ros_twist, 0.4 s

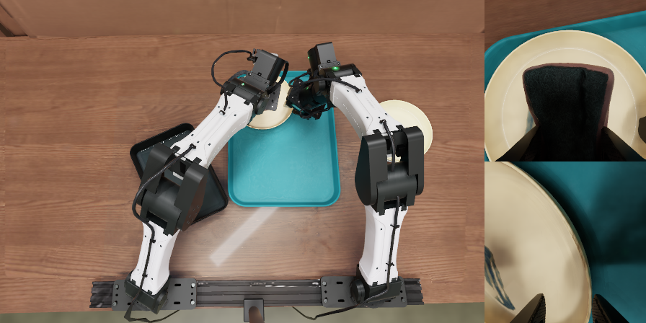R 485 -101 47, 20 37 -91, -40 -82 -42, 31. L 503 -19 101, 55 -16 -82, -24 -97 3, 36. Camera 51 32 900, 31 0 -95, -1 -100 -1

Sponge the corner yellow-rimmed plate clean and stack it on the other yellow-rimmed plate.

right_twist: {linear: {x: 0.001, y: 0.001, z: 0.000}, angular: {x: 0.01, y: -0.01, z: 0.01}}
right_gripper: {position: 0.030}
left_twist: {linear: {x: -0.001, y: 0.001, z: -0.005}, angular: {x: 0.01, y: 0.00, z: 0.00}}
left_gripper: {position: 0.000}
